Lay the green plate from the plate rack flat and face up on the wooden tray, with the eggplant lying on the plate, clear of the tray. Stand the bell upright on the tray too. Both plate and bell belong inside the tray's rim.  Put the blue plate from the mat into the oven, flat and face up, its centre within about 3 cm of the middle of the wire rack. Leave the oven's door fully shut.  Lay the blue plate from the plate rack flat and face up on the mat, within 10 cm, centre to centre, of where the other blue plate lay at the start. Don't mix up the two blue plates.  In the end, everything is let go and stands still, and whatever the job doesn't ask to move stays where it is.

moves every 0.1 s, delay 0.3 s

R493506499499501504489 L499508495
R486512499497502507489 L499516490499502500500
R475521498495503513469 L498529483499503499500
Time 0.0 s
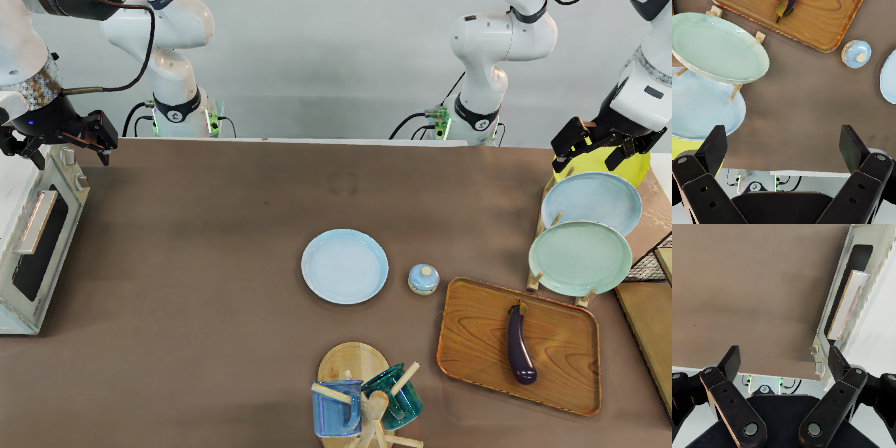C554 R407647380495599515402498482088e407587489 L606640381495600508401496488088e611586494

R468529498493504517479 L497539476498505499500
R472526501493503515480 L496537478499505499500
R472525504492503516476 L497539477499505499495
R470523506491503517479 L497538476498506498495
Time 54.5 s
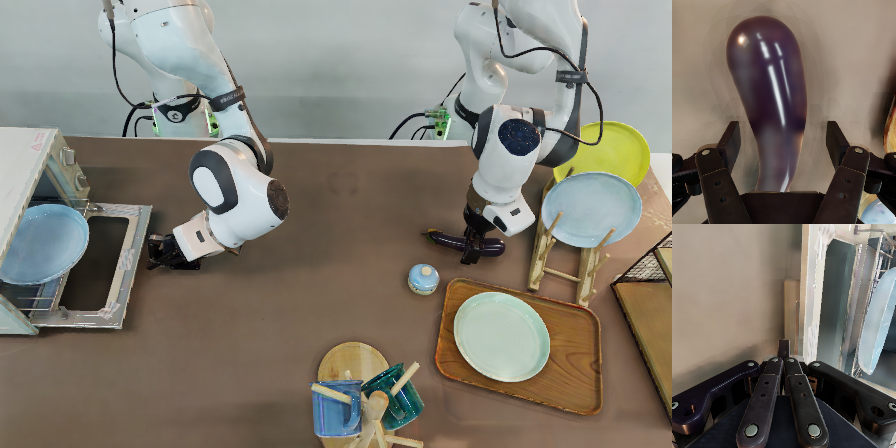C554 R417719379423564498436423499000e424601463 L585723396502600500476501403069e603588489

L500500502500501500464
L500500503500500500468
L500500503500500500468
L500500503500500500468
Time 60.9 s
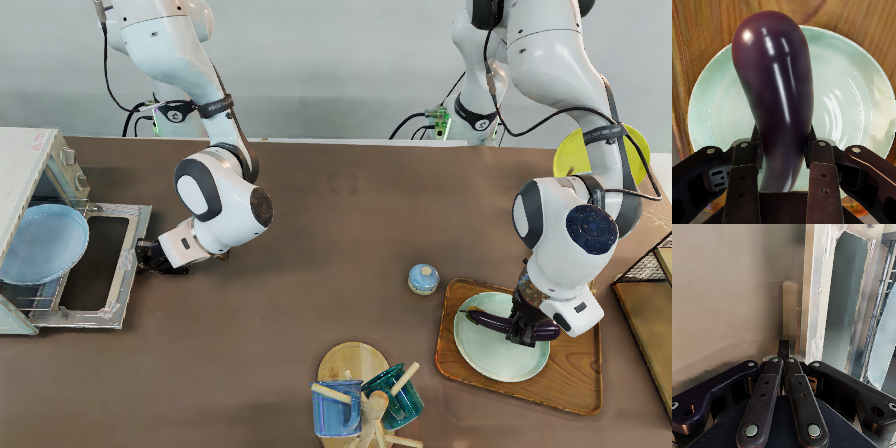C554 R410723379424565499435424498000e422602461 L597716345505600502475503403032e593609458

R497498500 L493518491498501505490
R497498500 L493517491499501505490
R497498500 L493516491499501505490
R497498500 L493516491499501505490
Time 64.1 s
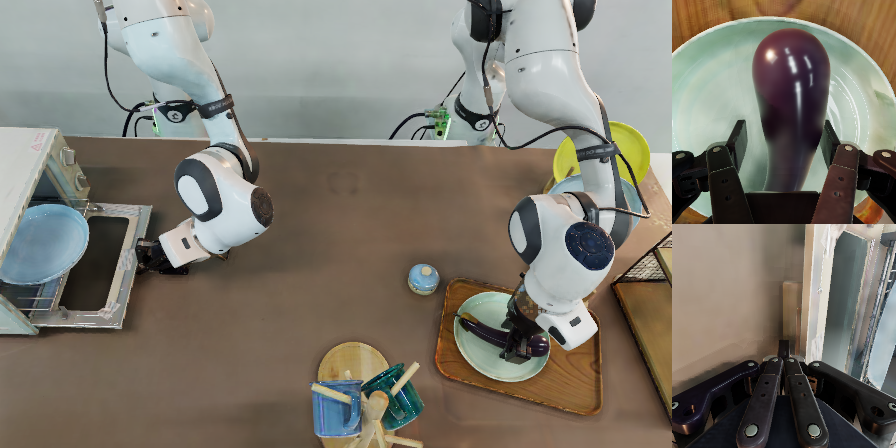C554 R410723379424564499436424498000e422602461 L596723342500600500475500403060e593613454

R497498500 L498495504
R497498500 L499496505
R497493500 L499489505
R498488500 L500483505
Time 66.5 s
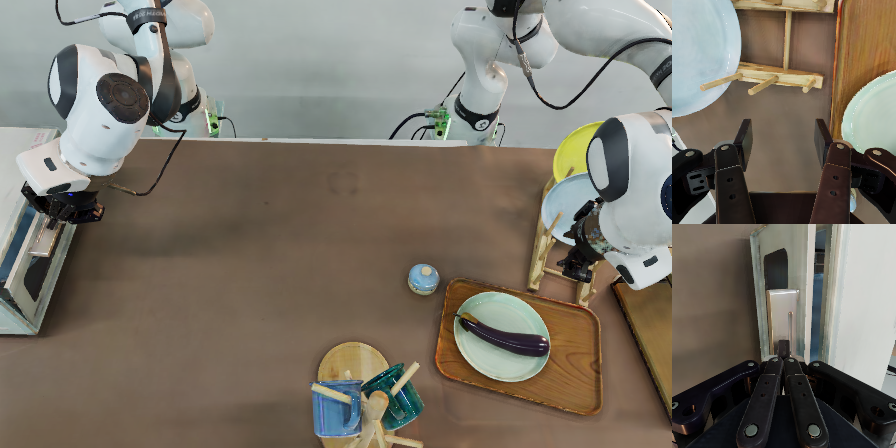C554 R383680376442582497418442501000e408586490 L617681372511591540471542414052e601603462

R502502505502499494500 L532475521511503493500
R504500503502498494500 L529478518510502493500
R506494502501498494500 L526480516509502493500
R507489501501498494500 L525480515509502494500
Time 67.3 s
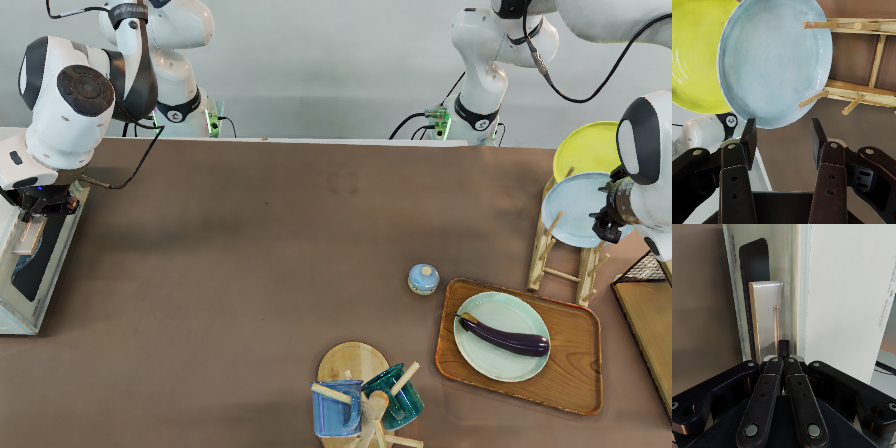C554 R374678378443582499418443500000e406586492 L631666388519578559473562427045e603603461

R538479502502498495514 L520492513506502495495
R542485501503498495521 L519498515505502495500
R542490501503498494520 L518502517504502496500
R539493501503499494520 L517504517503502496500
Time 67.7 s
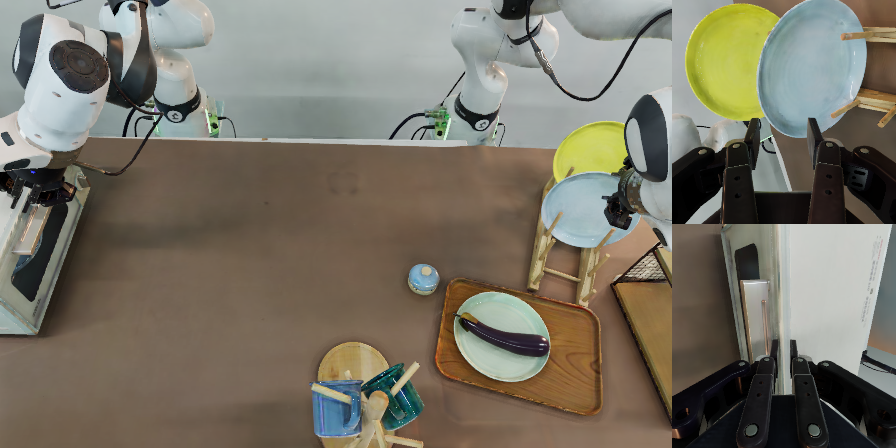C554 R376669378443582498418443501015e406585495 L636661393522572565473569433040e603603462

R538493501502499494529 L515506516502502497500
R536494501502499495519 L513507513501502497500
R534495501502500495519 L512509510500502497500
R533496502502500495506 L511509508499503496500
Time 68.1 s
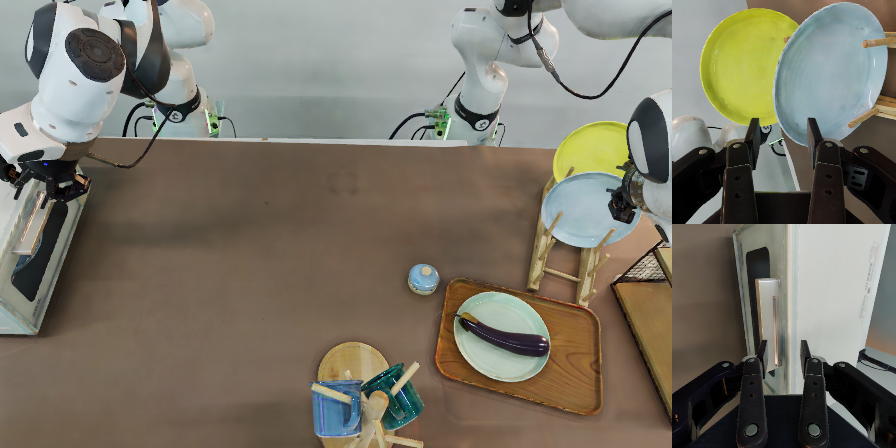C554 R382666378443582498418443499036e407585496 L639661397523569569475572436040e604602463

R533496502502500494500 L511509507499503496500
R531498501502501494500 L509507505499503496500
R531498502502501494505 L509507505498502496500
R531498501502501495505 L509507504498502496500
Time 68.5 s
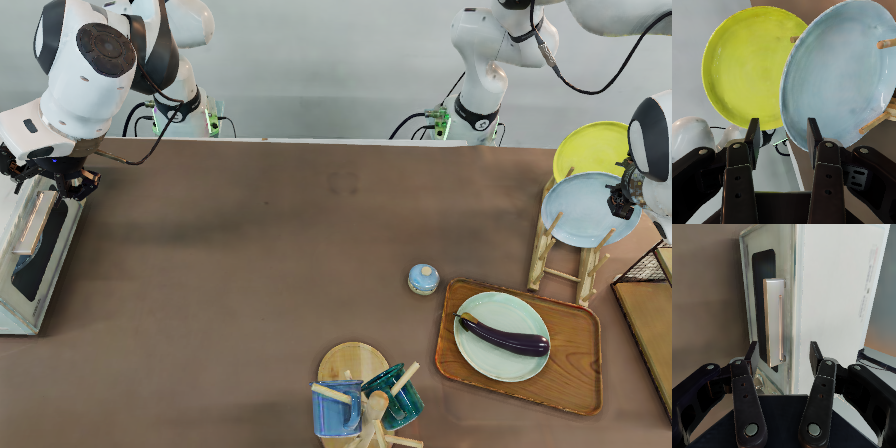C554 R385664378443582498418443498055e408585496 L641663401523568570474573437040e604600465

R529499501502500495505 L508505502498502495500
R527501501502500495500 L507504501498502495500
R525502501502500494500 L507503500498502495500
R524502501502501494500 L507502499498502495500
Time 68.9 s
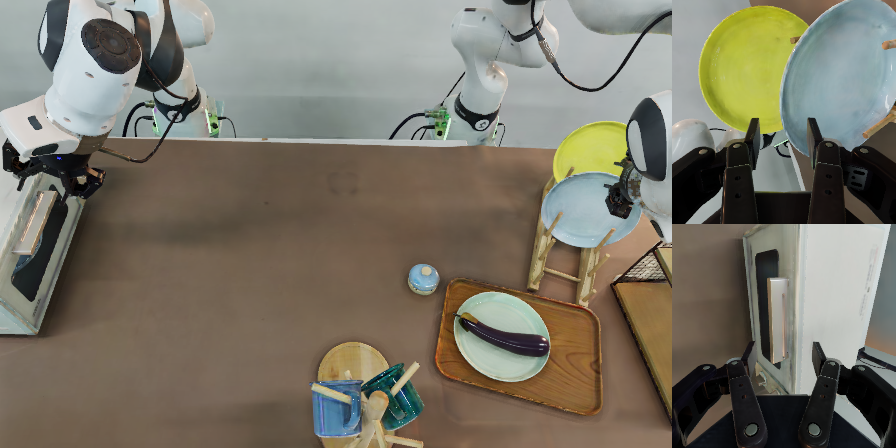C554 R387663378443582498418443499060e408585496 L641665402522568570473573437040e605599466

R523502501502501494500 L507502498498502495500
R523502501501500495500 L507502498498502495500
R520502500501500496500 L505502498498501496500
R513502499501500497500 L502501500499501497500
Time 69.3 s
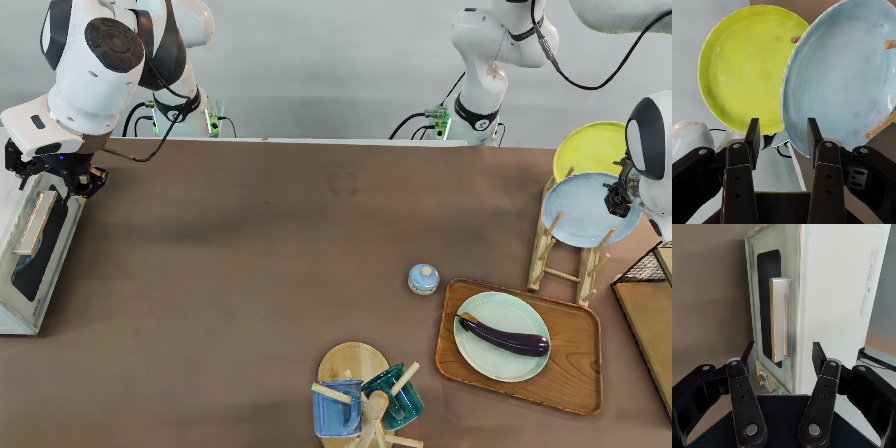C554 R389663378444583498417444499060e408585496 L642665403523568570473573437040e605599467

R506502499
R501502498
R498502497
R498503497
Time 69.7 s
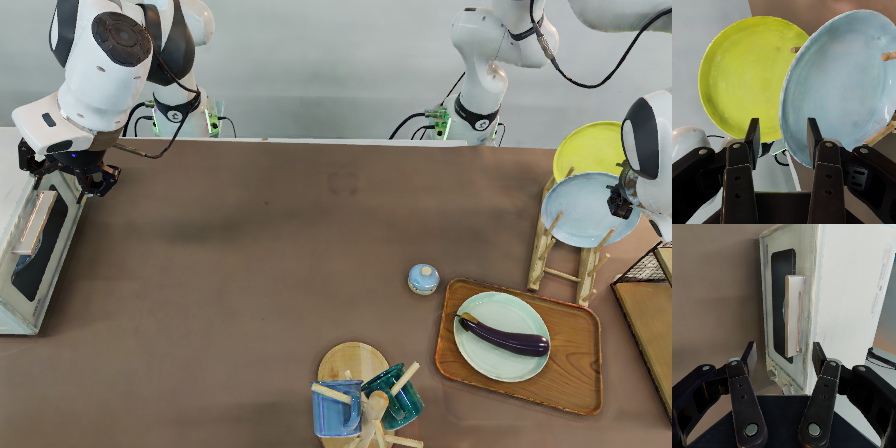C554 R394662379447585498415447498060e409585496 L643665403526568568475573437040e605598468

R498502497
R498502498
R498500499
hold
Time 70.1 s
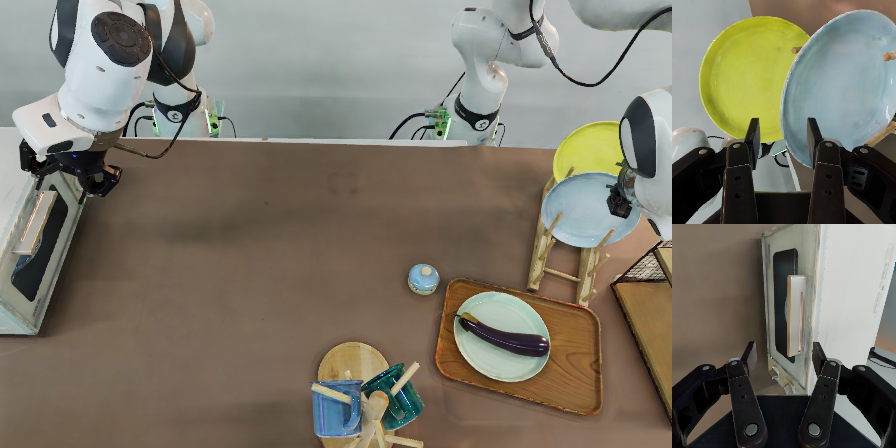C554 R395663379447585499415447498060e409585496 L643665403527568568475573437040e605598468

hold
hold
hold
hold
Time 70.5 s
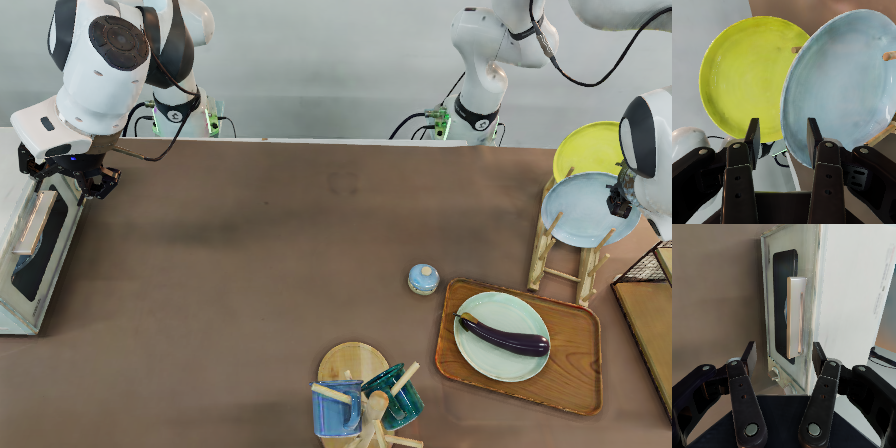C554 R394663378447585499415447499060e409585495 L643665403527568568475573437040e605598469

L503505504
L505510510
L506515514
L506516518
L505513517500499501493
L503510515499499501493
L502506511499500500490
L502504509
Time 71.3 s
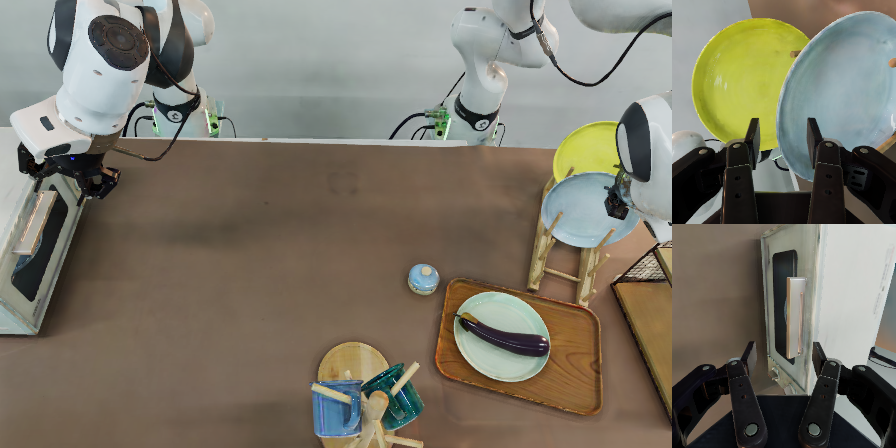C554 R394663378447585499415447499060e409585495 L645669406527567569475574437040e605597470

L501502506
L500501504
L499500502
hold
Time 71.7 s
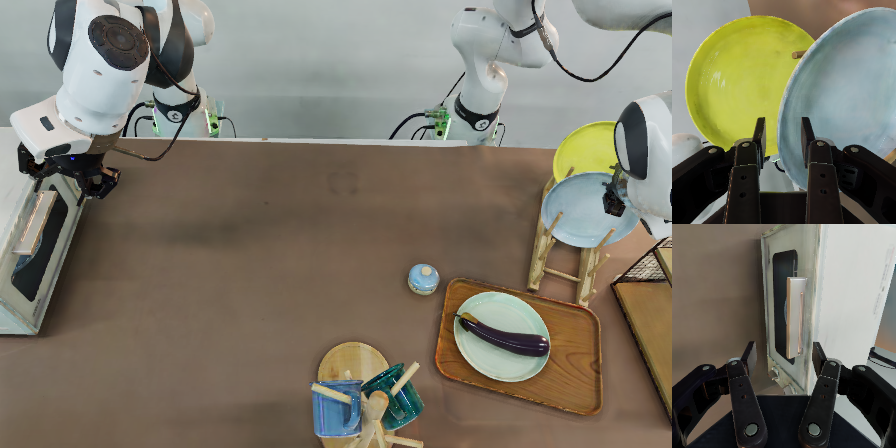C554 R394663378447585499415447498060e409585495 L646672408527567569475574437030e606595472

L499499501499500500470
L499499501499500500470
L499499501499500500470
L499499501500500500487
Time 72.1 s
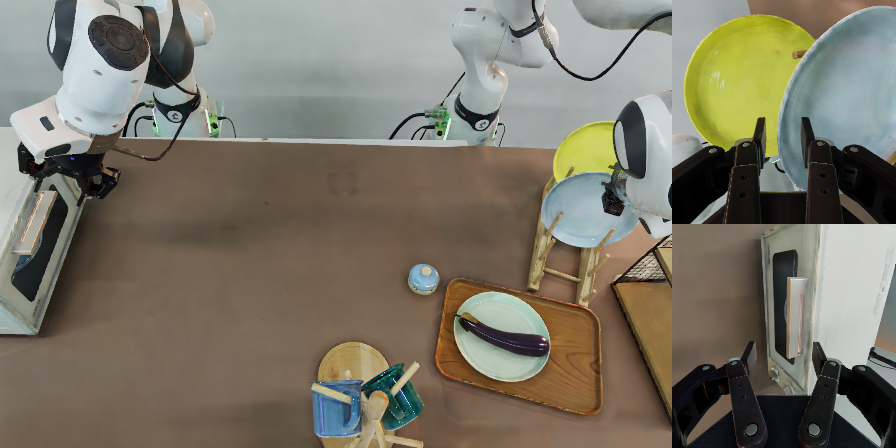C554 R394663378447585499415447498060e409585495 L646672409527568569475574437030e606595473

L499502499
L499502499
L499502499
L499502499
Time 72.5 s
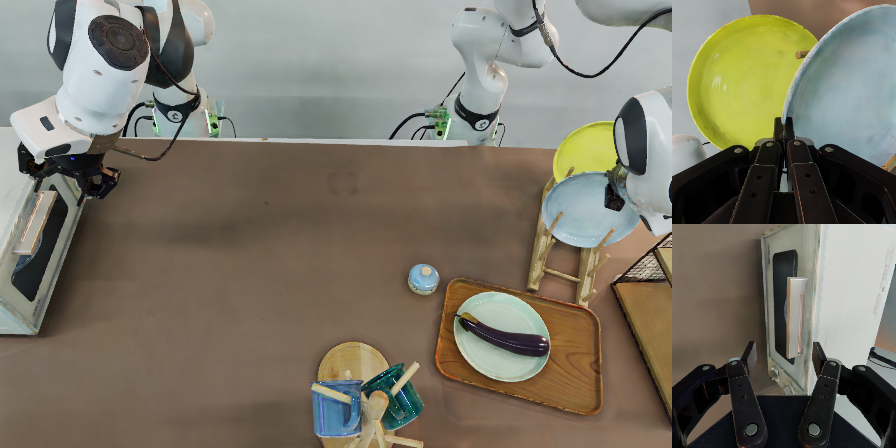C554 R394663378447585499415447498060e409585495 L646671409527568568475574437003e607594474

L499502499
L499502499
L499502499
L499493499
L499484499
L500461499
L500438499
L500425499
L501423499
L502441499
L502460499
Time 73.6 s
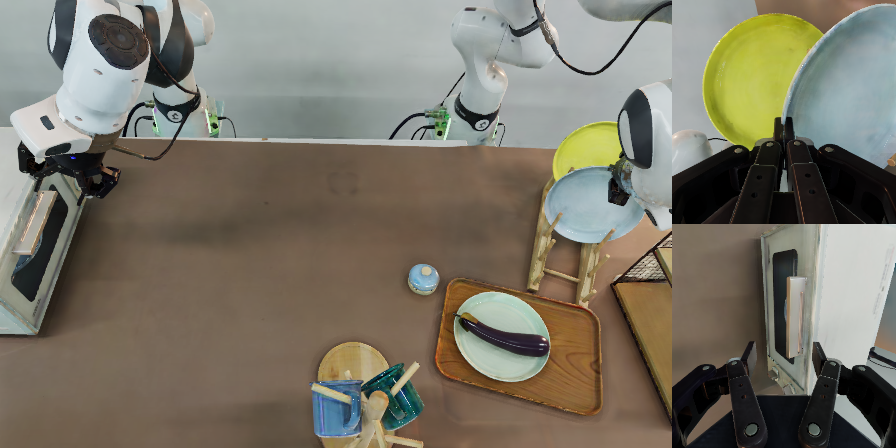C554 R394663378447585499415447498060e409585495 L645665410527567569477574437003e607594474

L502476500
L503485502504501500496
L503489503504501500496
L503489503504501500496
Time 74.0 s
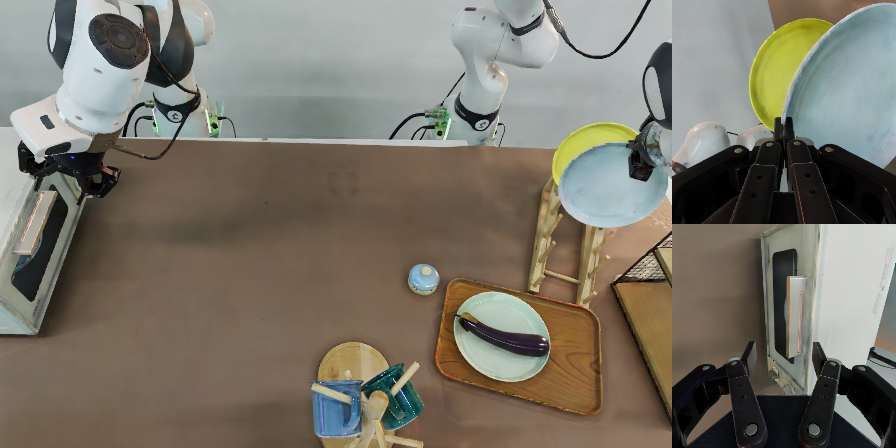C554 R394663379447585499415447498060e409585496 L645650409526570566476571434003e607593476

L503489503504501500496
L503489503504501500496
L503490501503501500496
L503493499
L502497498
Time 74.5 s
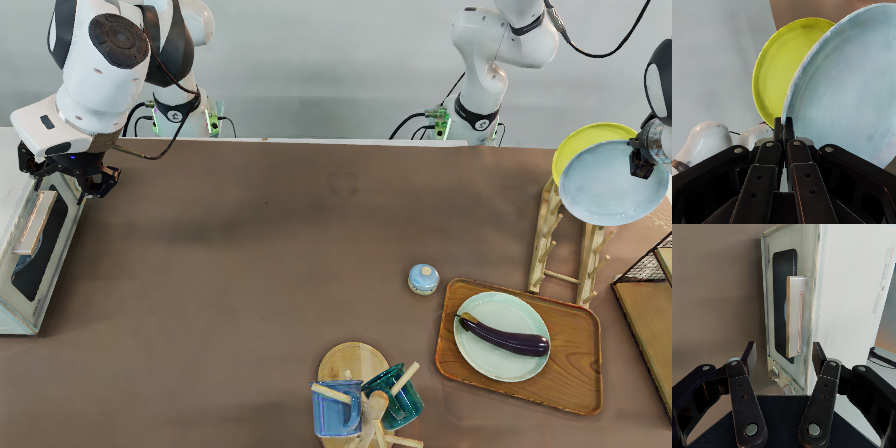C554 R394663379447585499415447498060e409585496 L645649409526570567476572435003e607593476

L502500498
L502502498
L502502498
L501501499
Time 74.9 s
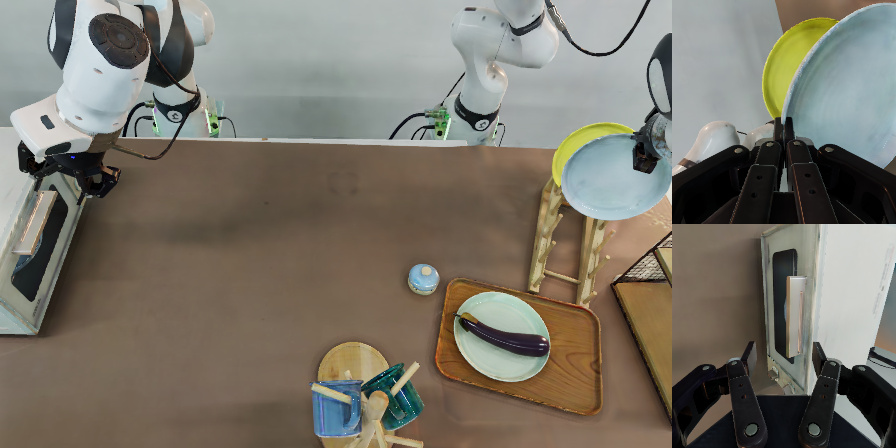C554 R394663379447585499415447498060e409585496 L645646410526569568475573436003e607593476

hold
hold
hold
hold
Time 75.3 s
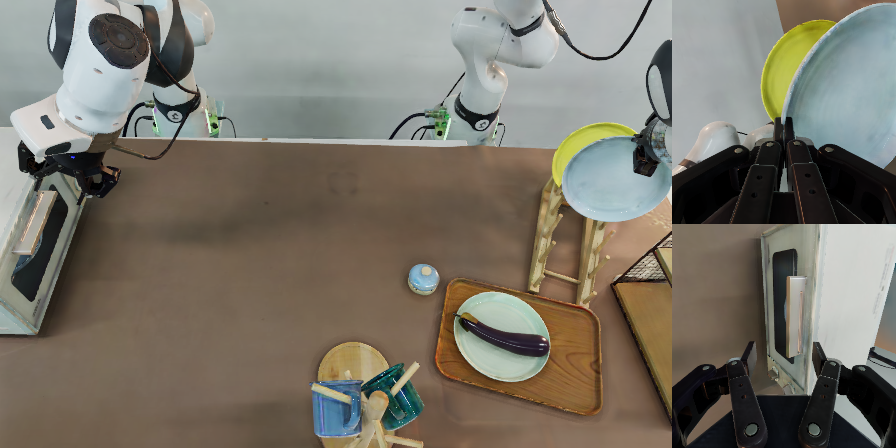C554 R394663379447585499415447498060e409585496 L646647409527568569476574437003e607594474

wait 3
L491504500496503505496
L482507498491507509496
L473510496486510513496
L465513497482511517496
L460515501481512520496
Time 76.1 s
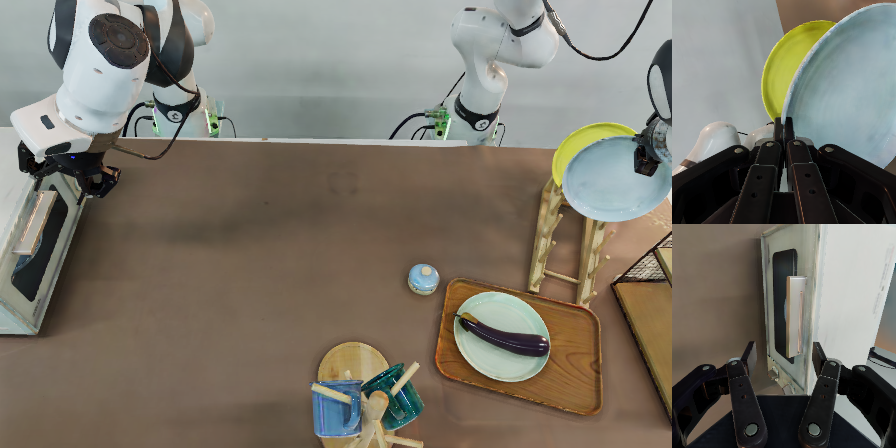C554 R394663379447585499415447498060e409585496 L646647409527568568474573437003e607594475

L458515503480512521496
L457517504480512521496
L456517504480512521496
L455518504480512521496
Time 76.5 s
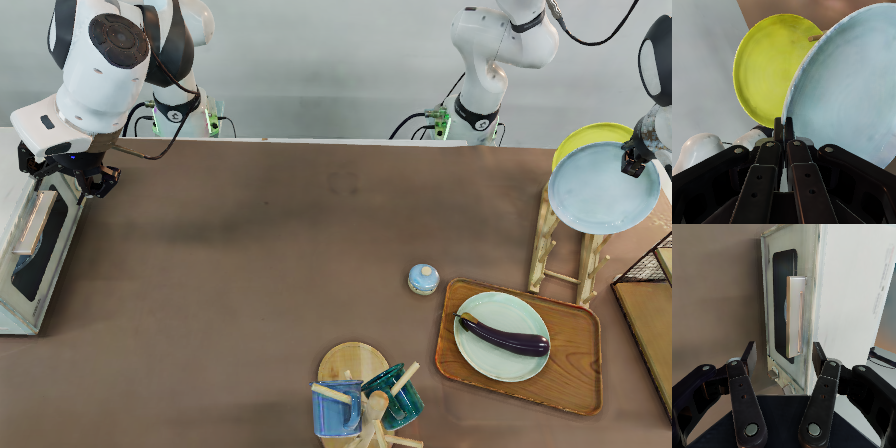C554 R394663379447585499415447498060e409585496 L639649405525579556459561432003e609590482

L455518504481512522496
L454517504481512522496
L454516504481512522496
L453515503481511522496
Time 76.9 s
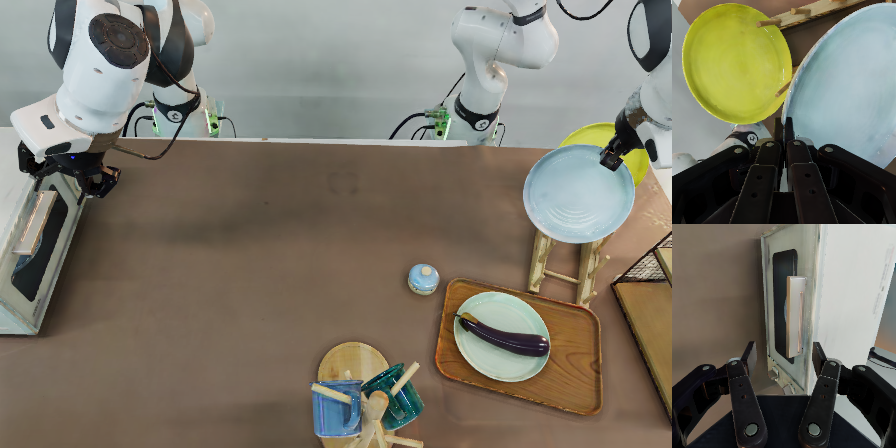C554 R394663379447585499415447498060e409585496 L630652403517591538441541431003e613586494

L452514503481511522496
L452513504481511522496
L452512504481511522496
L451513504481511523496
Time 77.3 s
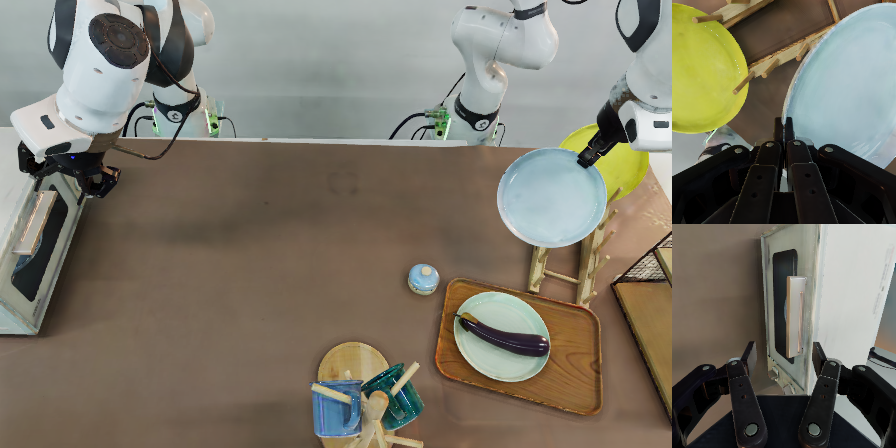C554 R394663379447585499415447498060e409585496 L621656401505597522426518435003e618584506

L451513503481511523496
L450514503482510522496
L450514503483509522496
L447516502484508521496
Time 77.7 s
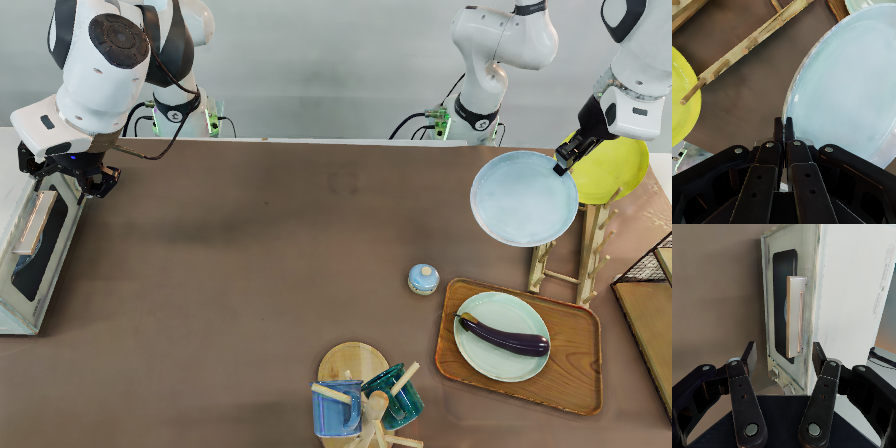C554 R394663379447585499415447498060e409585496 L611660399491599506417496445003e623584515

L445517502485508520496e517506522
L453514503488506517496e514505517
L454516502490504514496
L454517501492502512496
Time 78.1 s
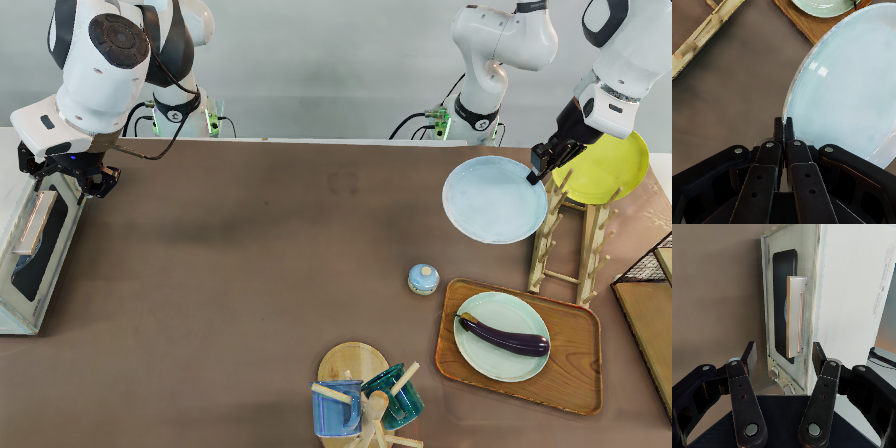C554 R394663379447585499415447498060e409585496 L599666398475597494413475457003e627585520

L450519499493501512496
L459515500494500510496
L461518498496498508496
L462522496498497507496
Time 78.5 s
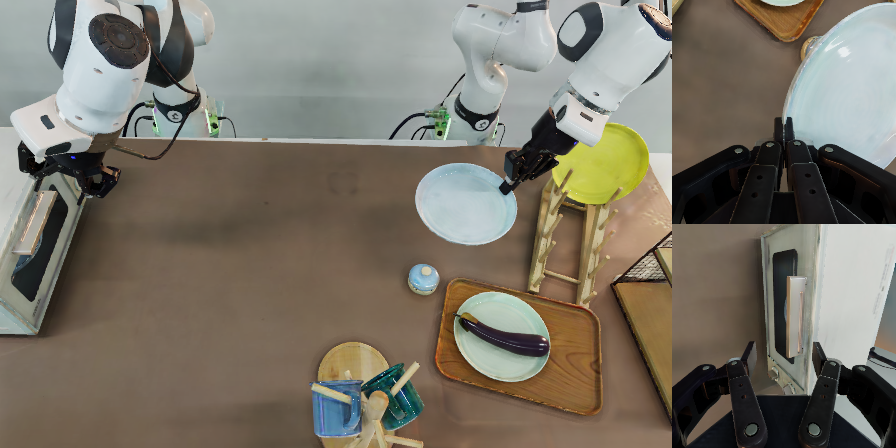C554 R394663379447585499415447498060e409585496 L588673397466593488413464466003e628585521

L458527493499497506496
L465524493499497505496
L465526491499496504496
L464527490499496503496
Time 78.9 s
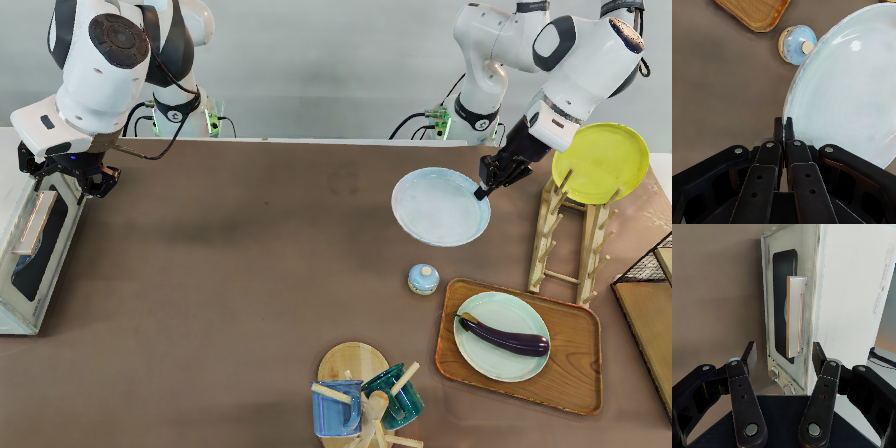C554 R394663379447585499415447498060e409585496 L578678398461591486414459470003e628585519

L460530490499496504496
L467524492499496503496
L467526491499496503496
L466527490499496503496
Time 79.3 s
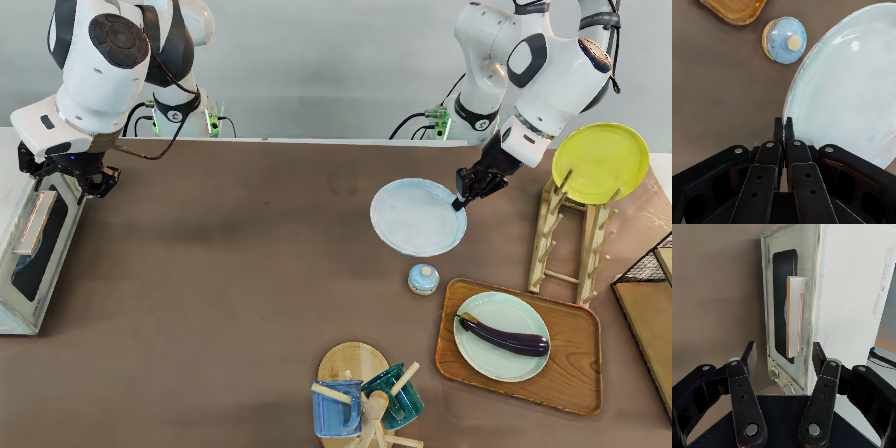C554 R394663379447585499415447498060e409585496 L569686396461591486414458470003e624584513

L462529489499496504496
L469524490499495503496
L468525488500495502496
L466526486499495502496
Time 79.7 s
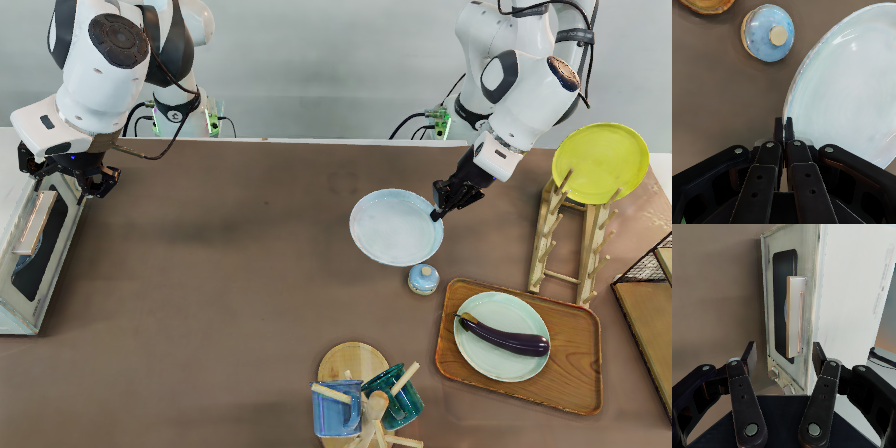C554 R394663379447585499415447498060e409585496 L559694396460591486414458471003e618584506

L462528485499495502496
L469524487499495502496
L470527487499495501496
L471527486499495501496
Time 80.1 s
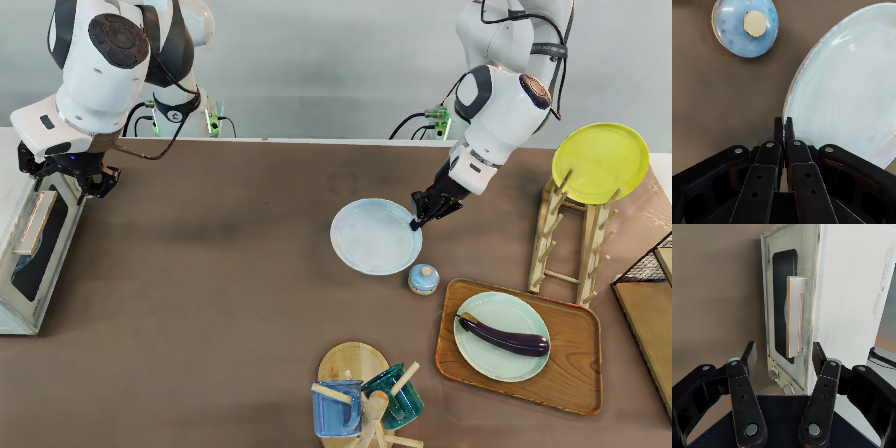C554 R394663379447585499415447498060e409585496 L550701395459590487415457470003e610585500

L474524487499495502496
L479525488499495502496
L485524489498495501496
L491521489498495501496
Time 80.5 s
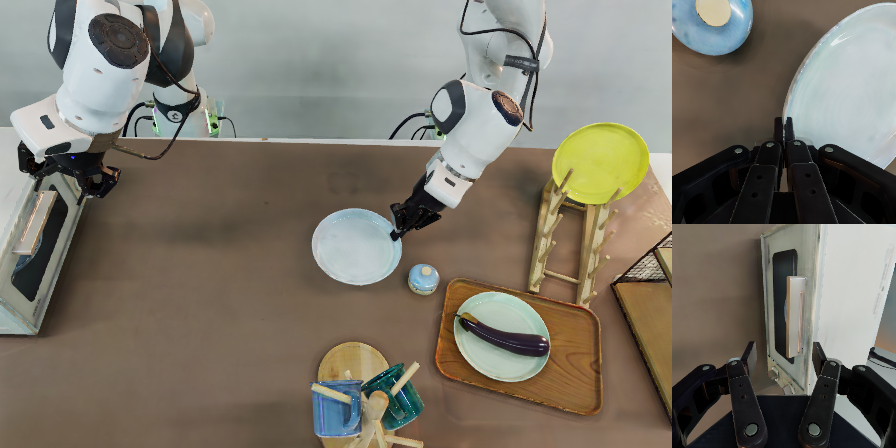C554 R394663379447585499415447498060e409585496 L542709394459590487415457470003e601587494

L494518491498495501496
L497514492499495502496
L498512493499494502496
L499510493499494502496
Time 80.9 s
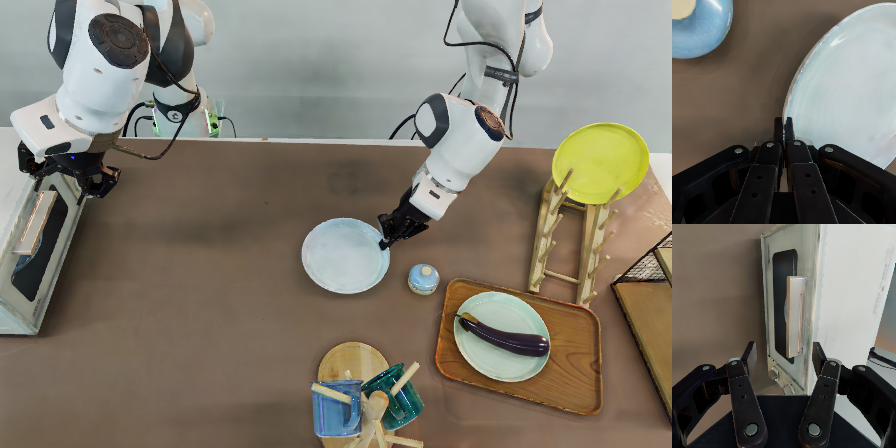C554 R394663379447585499415447498060e409585496 L537716393459590487414457471003e594589490

L500507493498494502496
L500507493498494501496
L500508493498494501496
L500509493499494501496
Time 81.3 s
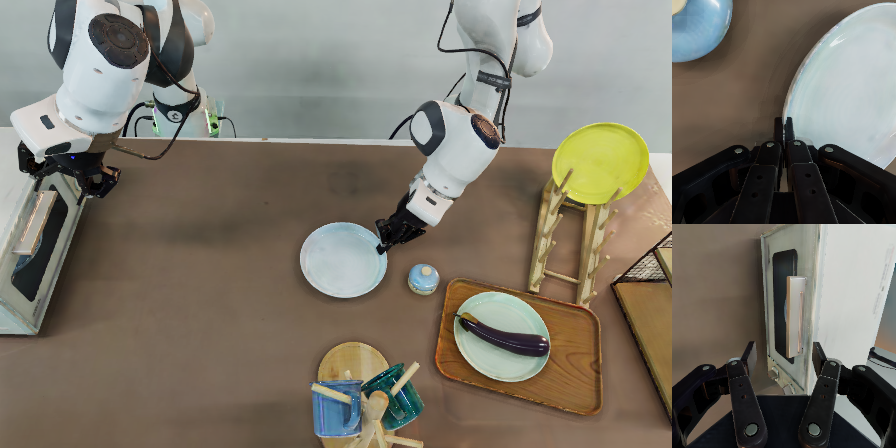C554 R394663379447585499415447498060e409585496 L537720393459590487414457471003e591591488

L501507493499495502496
L501505492499495502496
L501503492499495502496
L501501493499494501496
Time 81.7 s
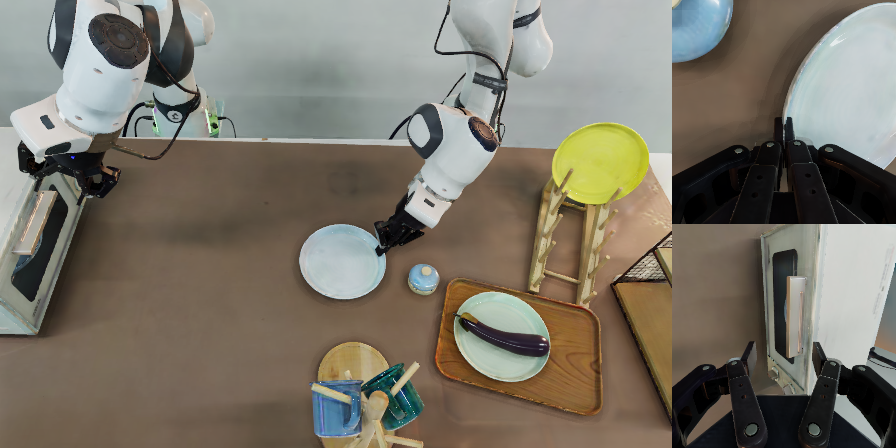C554 R394663379447585499415447498060e409585496 L536722393459590487414457471003e590591487

L501500494499494502496
L501500494499494502496
L501501495499495501496
L501501496499497500496
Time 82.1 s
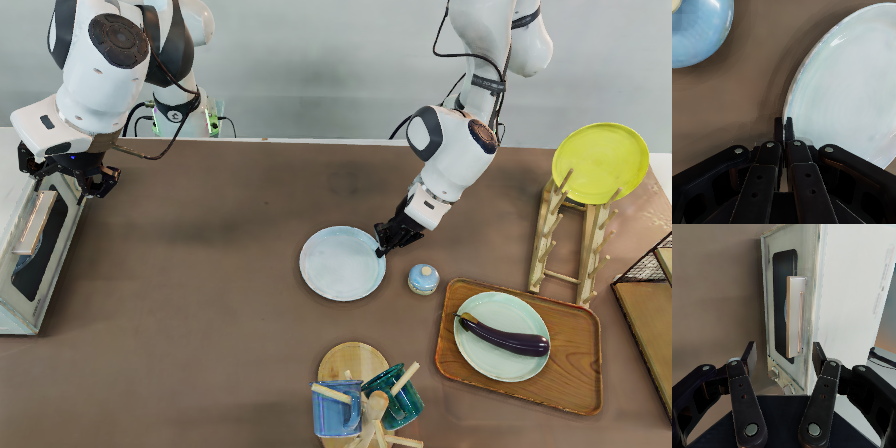C554 R394663379447585499415447498060e409585496 L536723392459590487415457471003e589592486

L501501498
hold
hold
hold
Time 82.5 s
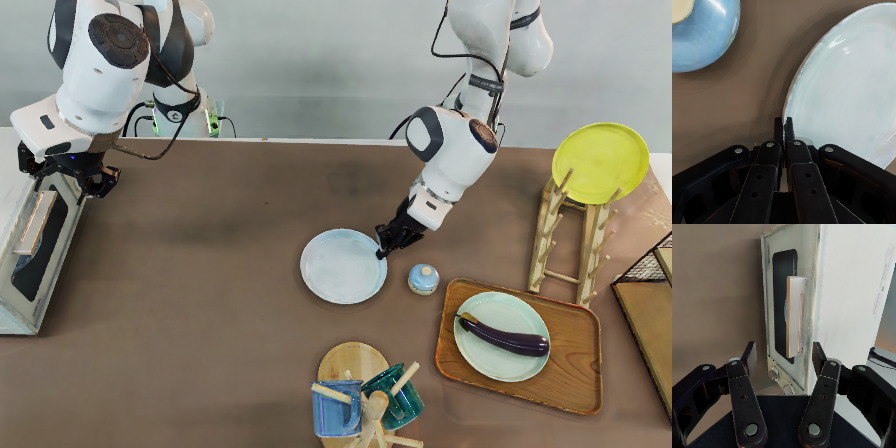C554 R394663379447585499415447498060e409585496 L537723391459590484416456468003e589592486

hold
L499499500500500500514
L500500500500500500509
L500500500500500500509
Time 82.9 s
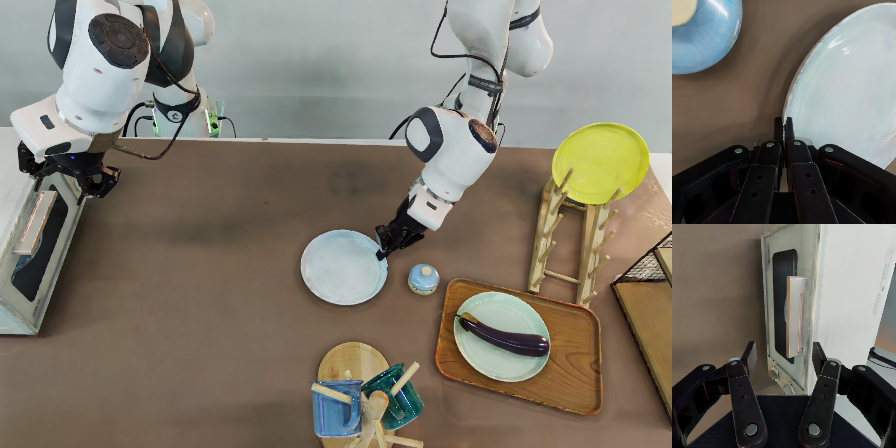C554 R394663379447585499415447498060e409585496 L537723391459590484416456468003e589592486

hold
L501501502
L501501502
L501501502
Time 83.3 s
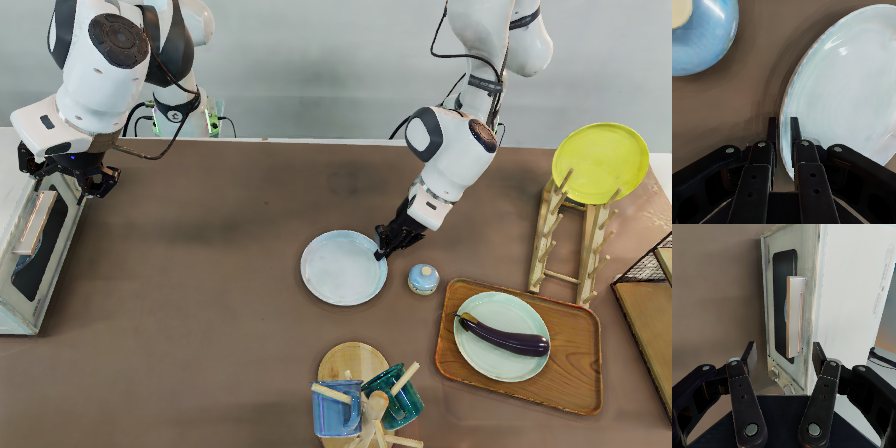C554 R394663379447585499415447498060e409585496 L536723390459590484416456468012e589592486

L501501502
L501501502
L501501502
L501501502
L504494503501500500507
L507486504501500500507
L512473504501500500515
L517459505500500500509
L519451503501499500510
L518449504503498500500
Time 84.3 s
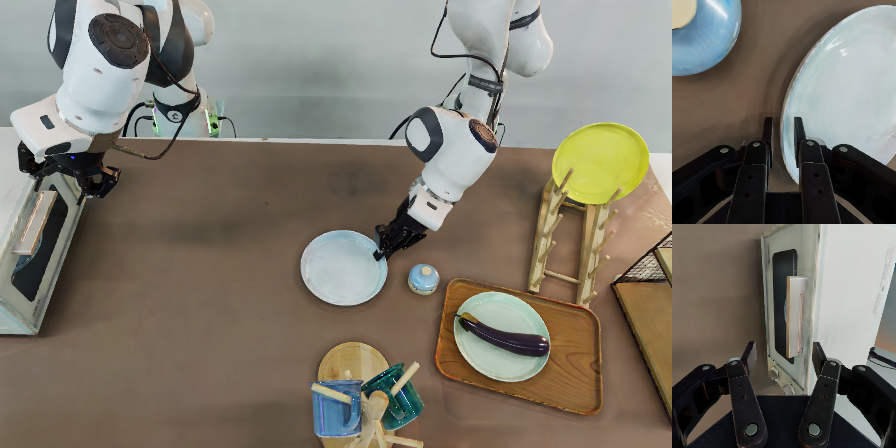C554 R394663379447585499415447498060e409585496 L537722390459590484416456467019e590592486

L520459503506492498511
L521470500508487495510
L522483498510483492518
L522491496511481491510
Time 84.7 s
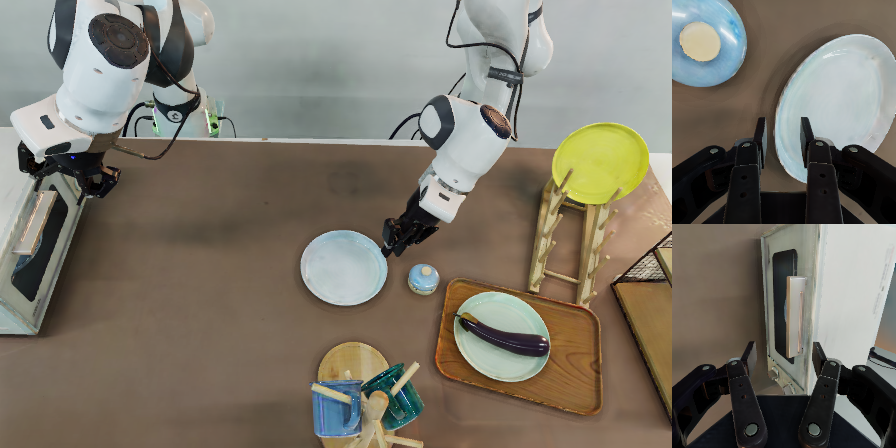C554 R394663379447585499415447498060e409585496 L541712387461590482417457464029e595589490

L521495493511480491518
L521497490511479490510
L522500487511479489518
L522503484511479487509
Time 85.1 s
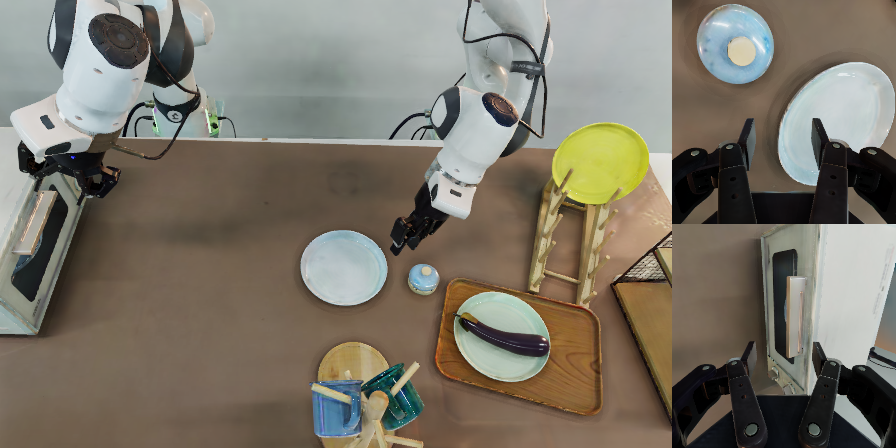C554 R394663379447585499415447498060e409585496 L546707385470594484423466446048e599588492

L522505482510479487518
L521506482509480487510
L517505484507485488509
L516504486507488489509
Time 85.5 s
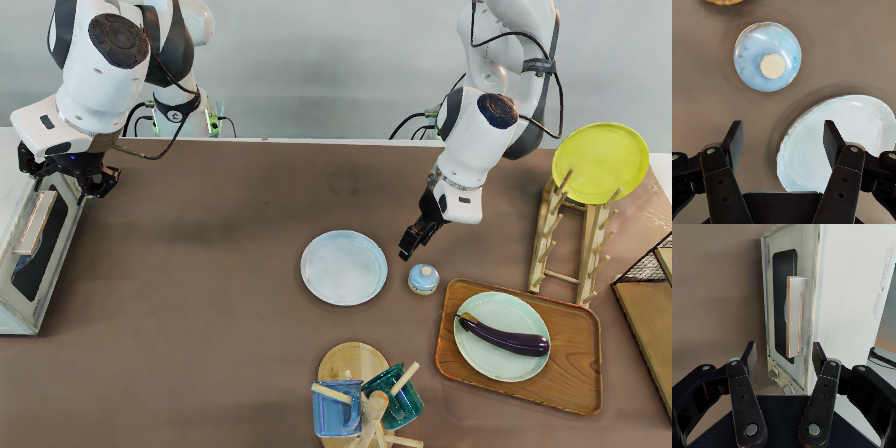C554 R394663379447585499415447498060e409585496 L551707383480597489435478427066e598588490

L515502488506489490509
L516501489506489490508
L517500490505489490500
L515500492504493491500
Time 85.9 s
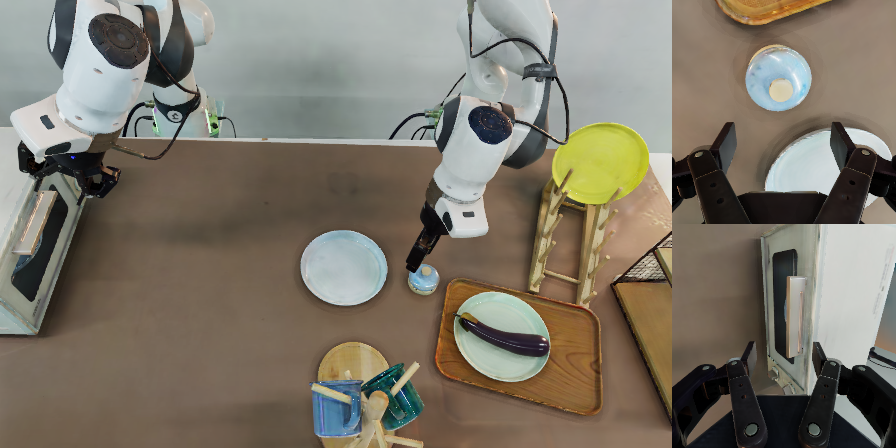C554 R394663379447585499415447498060e409585496 L554708380488599494447488416079e594591486

L514500492504493491500
L515499492504493491500
L514499493503494491500
L513498494502497492500
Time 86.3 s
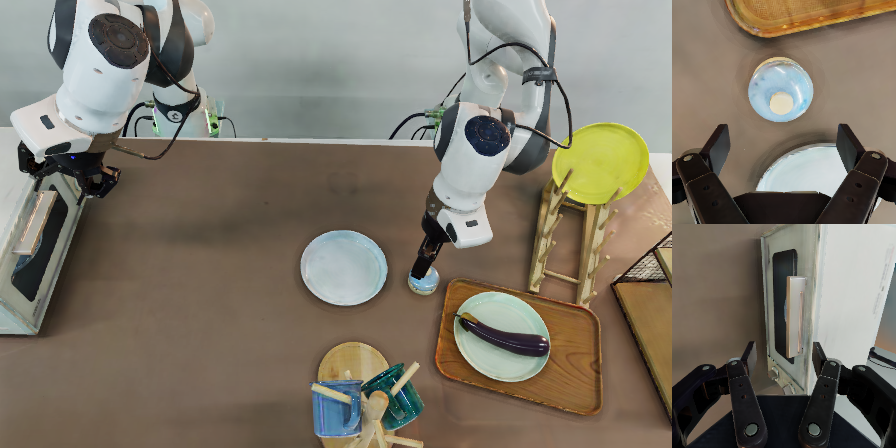C554 R394663379447585499415447498060e409585496 L556709378492600497455494411084e591592484

L511498496501499493500
L511498498501499494500
L511497498501499494500
L511497499501500494500
